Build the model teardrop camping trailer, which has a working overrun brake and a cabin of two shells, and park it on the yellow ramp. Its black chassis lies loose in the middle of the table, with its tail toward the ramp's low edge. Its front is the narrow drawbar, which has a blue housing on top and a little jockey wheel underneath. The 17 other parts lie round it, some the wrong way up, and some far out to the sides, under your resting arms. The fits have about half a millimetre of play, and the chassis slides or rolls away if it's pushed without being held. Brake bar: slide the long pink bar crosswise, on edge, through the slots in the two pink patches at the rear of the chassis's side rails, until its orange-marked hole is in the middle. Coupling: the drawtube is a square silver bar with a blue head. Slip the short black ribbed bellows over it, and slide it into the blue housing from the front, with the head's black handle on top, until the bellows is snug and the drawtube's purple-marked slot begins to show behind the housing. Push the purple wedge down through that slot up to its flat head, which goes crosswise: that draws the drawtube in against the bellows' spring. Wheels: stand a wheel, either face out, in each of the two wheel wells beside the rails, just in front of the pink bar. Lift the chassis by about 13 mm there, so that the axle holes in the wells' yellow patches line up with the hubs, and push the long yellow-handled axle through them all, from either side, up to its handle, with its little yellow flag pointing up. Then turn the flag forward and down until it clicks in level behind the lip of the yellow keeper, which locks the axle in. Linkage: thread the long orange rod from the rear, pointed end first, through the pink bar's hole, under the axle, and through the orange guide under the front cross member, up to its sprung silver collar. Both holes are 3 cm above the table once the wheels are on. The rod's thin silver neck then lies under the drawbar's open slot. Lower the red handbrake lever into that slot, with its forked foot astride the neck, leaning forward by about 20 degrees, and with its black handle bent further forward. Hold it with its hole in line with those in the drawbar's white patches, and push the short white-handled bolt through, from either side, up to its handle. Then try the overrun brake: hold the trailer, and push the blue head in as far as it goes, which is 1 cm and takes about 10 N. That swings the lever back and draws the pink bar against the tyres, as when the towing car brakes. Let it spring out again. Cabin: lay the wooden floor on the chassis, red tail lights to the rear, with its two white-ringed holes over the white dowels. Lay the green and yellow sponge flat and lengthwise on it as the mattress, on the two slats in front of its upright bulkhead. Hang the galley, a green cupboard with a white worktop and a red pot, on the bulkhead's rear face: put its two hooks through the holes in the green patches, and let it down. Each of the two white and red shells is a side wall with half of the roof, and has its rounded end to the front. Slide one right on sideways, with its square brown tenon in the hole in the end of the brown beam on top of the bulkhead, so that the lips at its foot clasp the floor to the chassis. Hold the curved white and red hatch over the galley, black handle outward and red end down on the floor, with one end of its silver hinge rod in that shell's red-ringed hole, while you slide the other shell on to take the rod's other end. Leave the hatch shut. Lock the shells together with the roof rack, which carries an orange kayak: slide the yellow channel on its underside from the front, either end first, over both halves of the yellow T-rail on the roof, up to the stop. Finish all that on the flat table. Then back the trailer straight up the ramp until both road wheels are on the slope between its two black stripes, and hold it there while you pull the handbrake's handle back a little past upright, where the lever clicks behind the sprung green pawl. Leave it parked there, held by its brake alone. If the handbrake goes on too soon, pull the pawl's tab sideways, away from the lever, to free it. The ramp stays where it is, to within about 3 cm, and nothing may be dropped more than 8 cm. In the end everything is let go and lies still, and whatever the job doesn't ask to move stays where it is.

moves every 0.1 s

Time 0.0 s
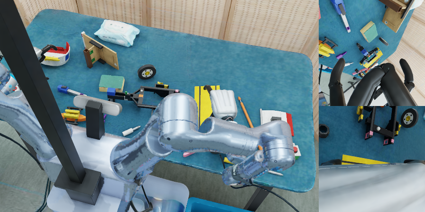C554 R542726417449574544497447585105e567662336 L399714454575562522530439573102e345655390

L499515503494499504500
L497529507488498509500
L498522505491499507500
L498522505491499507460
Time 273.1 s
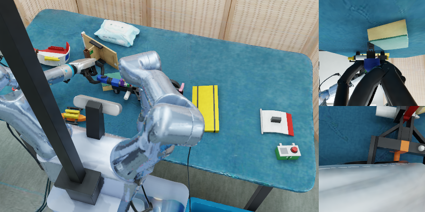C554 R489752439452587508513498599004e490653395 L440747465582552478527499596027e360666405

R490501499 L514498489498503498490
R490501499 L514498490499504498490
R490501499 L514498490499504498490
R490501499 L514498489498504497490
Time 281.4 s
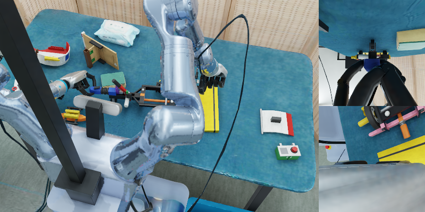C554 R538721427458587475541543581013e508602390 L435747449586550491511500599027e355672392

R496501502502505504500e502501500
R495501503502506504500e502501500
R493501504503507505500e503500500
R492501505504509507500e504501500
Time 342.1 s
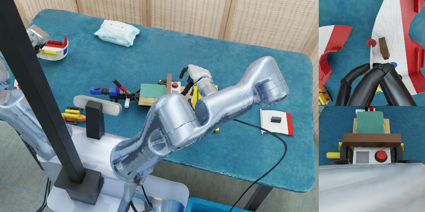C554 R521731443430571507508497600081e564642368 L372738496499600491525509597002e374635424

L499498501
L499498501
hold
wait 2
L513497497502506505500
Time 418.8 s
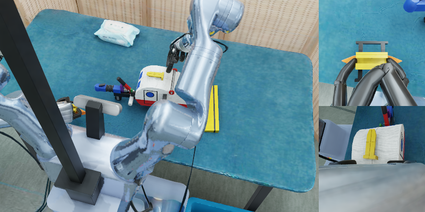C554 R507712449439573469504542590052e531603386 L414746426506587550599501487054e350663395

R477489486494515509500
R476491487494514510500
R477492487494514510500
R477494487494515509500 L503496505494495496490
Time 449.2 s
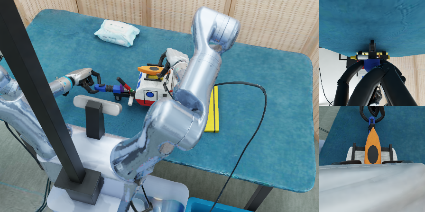C554 R500712446426567511511496599033e535620392 L439748453586550489513500599027e361668406

R508491499
R513483498
R516479497
R515472508
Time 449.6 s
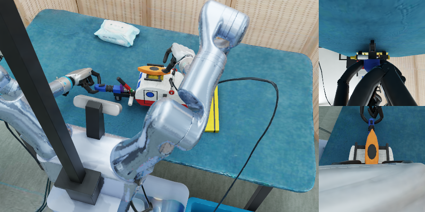C554 R505705446426567511511496599033e537612388 L439748453586550488513500599027e361668406

R510467518
R507459526
R508456529
R508455530
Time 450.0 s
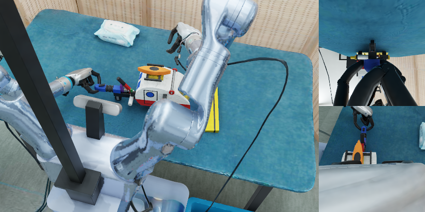C554 R508689456426567511512496599033e536599380 L439748453586550488513501599027e361668406

R508455530
R504473517
R501490505
R499502498
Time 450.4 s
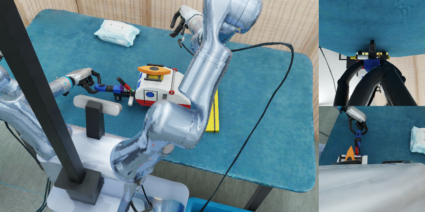C554 R510680462427567511511496599033e536594375 L439748453586550488513500599027e362668406

hold
hold
L511498496500499501490
L522497493500498501490
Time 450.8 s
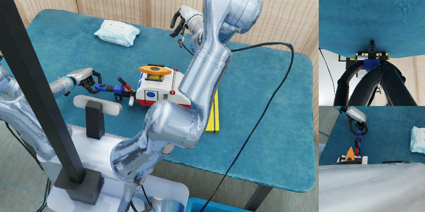C554 R510680462427567511511496599033e536594375 L441748452585552489512500599027e363669406

L530497490
L530497491500498499490
L530498491500498499490
L530498491500498499490
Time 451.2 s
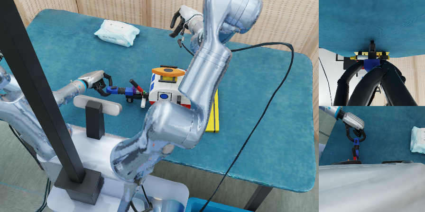C554 R510680462427567511511496599033e536594375 L453747449585552492509500600027e372676408

L529499493
L529500495500499499490
L528500496500499498490e520514496
L524500497500499497490e516511496
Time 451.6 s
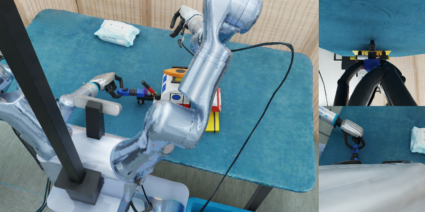C554 R510680462427567511511496599033e536594375 L463748447586550493508500600027e381681407

L519500498
L511499500
L509499500500500499490
L508500500
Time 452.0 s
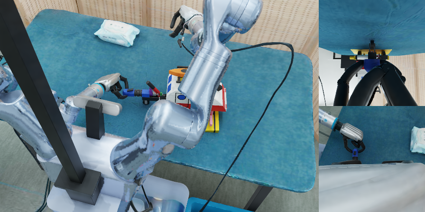C554 R510680462427567511511496599033e536594375 L468748447587549493508501600027e385683407

L509500499500500498490
L509501499
L509501500
L509500500500501498490e508498505
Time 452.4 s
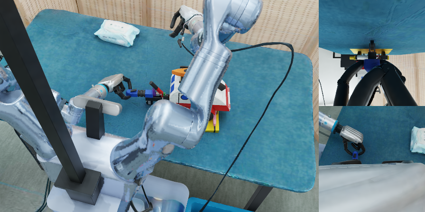C554 R510680462427567511511496599034e536594375 L471748447588547493507501600027e387684407

L508500499e508497506
L504500499
L502500499
L501500498
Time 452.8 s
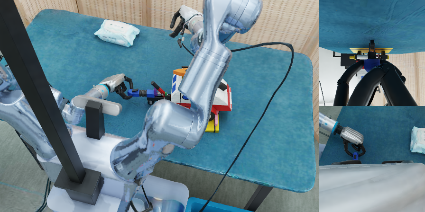C554 R510680462427567511511496599034e536594375 L472748447588547493508500600027e389683408

L502500498
L502500498
L501500499
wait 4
R497507498498496494500
R493515496496492488500
R492518495496490485500
R493518495496490485500
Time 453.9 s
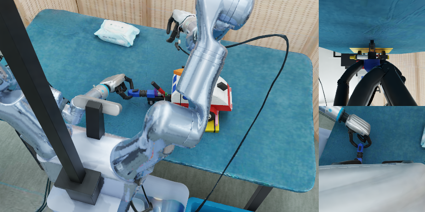C554 R507686460438578500499500600034e532593378 L473748447588547493508500600027e389683408

R493518495496490485500
R493518495496490485500
R493519496496490485500
R493518496496491485500
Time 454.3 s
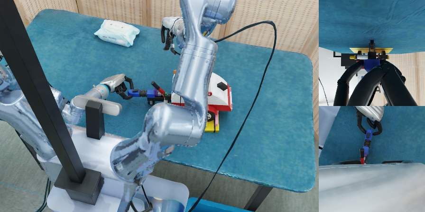C554 R504693457457590487485507599034e524593381 L473748447588547493508500600027e389683408

R493518495495491485500
R493518495495490485500
R493518496496490485500
R493518496496490485500
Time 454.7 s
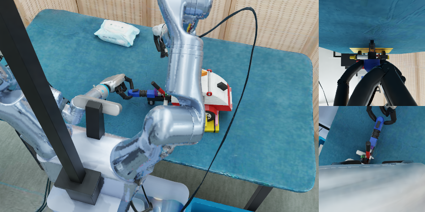C554 R500701455480595477474518595034e513595385 L473748447588546493508500600027e389683408

R492518495496490485500
R493518495496490485500
R493518495496490485500
R493518496496491485500
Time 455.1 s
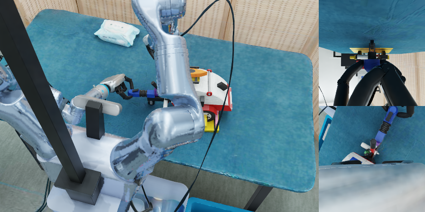C554 R497708453504595470465530589034e500598387 L473748447588546493508500600027e389683408

R492519496496491485500
R492518496496490485500
R493518495496490485500
R493518496496490485500
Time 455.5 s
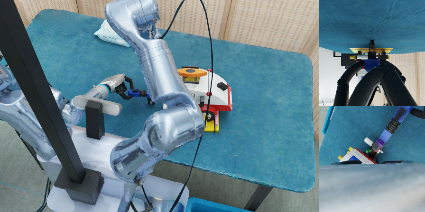C554 R493716450529590467461543582034e487604387 L473748447588546493508500600027e389683408

R493517496496490486500
R494514497497492488500
R496511497498494490500
R498506499499496494500
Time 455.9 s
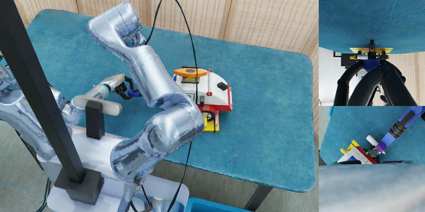C554 R491722449545583467460552575034e477611386 L473748447588546493508500600027e389683408

R499504500499497496500
R498504500499497495500
R497506499499496495500
R497506500499496495500
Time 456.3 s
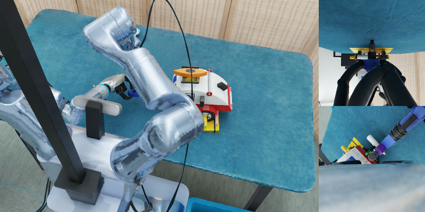C554 R490724448552579468460556573034e474614385 L473748447588546493508500600027e389683408

R498505500499497495500
R498505500499497495500
R499503500499498497500
hold
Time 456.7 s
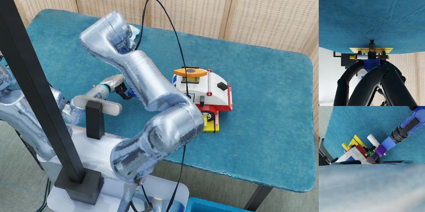C554 R489726448557576468461559570034e472616385 L473748447588546493508500600027e389683408

hold
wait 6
R504504498
R507507496501500500500
R507507495
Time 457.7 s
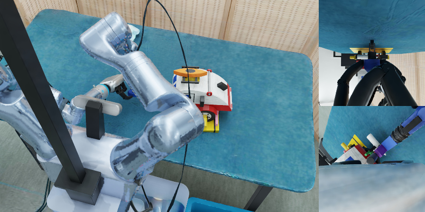C554 R491727447557576469461559571034e472617385 L473748447588546493508500600027e389683408

R504505496
R503505498
R503504498
R503504498
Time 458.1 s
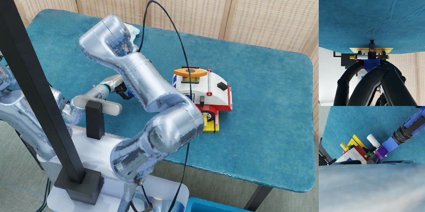C554 R492729446557576470460558571034e471618385 L473748447588546493508500600027e389683408

R504505497
R503505497
R502503498500500500484
R502503499500500500484
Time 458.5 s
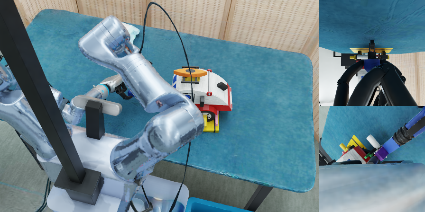C554 R493730446558576470460558571028e470619385 L473748447588546493508500600027e389683408

R503503498500501500492
R503503498
R501502499500500500479
R500501499500500500479
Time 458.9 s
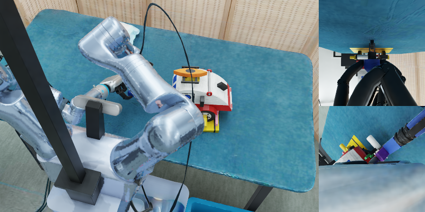C554 R494731445558576469461559571014e470620385 L473748447588546493508500600027e389683408

R500501499500500500491
R500501499500500500491
R500501499500500500491
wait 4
R505498499501500506491
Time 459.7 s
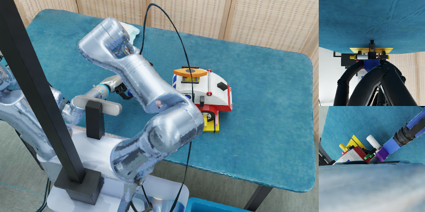C554 R494731445557577470459558571014e472619385 L473748447588546493508500600027e389683408

R509496499501500512491
R512494499501501514491
R512495498501501514491
R512496498501500514491
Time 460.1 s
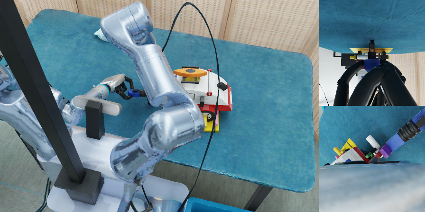C554 R498729445541587471450548572014e486613391 L473748447588546493508500600027e389683408

R512496498501500514491
R512497499501500514491
R513498499501500514491
R513498498501500514491
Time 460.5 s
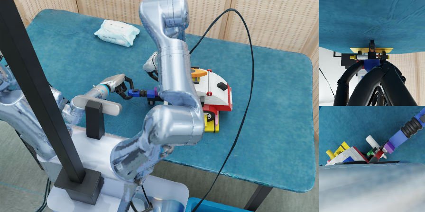C554 R503727445523593473441536572014e507611395 L473748447588546492508500600027e389683408

R514499498501500514491
R513500498501500513491
R512500499501500510491
R510501499501500508491
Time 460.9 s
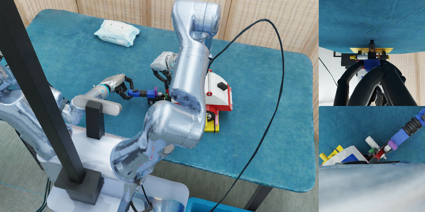C554 R506727444506596474436524573014e524614394 L473748447588546492508500600027e389683408

R510501499501500507491
R510501499501500507491
R510501499501499507491
R509501499501499506491
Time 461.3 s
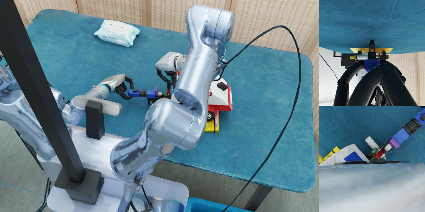C554 R509727444496597475433516573014e531617393 L473748447588546492508500600027e389683408

R506501500
R504501500
R504501500
R504501500
R504501500
R504501500
R504501500
R504501500
R499501501498501492491
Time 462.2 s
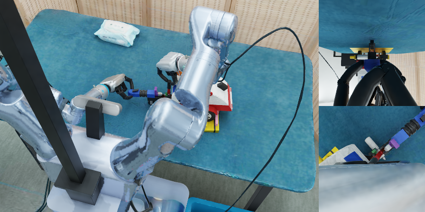C554 R509727444495597475433515572014e532618393 L473748447588546492508501600027e389683408

R493500501496501485491
R495500500497501489530
R500500499498500497530
R502500499499500500519
